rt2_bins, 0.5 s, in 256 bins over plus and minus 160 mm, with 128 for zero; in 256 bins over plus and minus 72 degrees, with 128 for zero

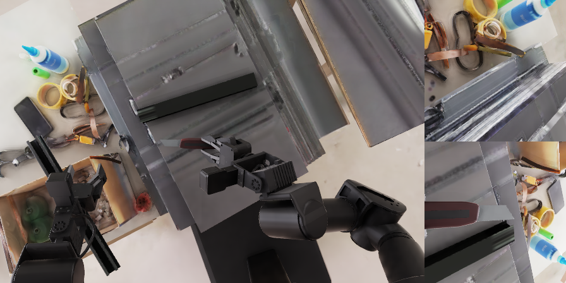R 415 15 306, 53 50 -69, 85 -36 39, 26. L 471 347 259, 68 -13 -73, -30 -95 -12, 68. Camera 395 -21 1116, 3 3 -100, -35 -94 -4

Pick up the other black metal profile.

0 128 128 128 128 128 128 225 70 187 133 116 120 171 87
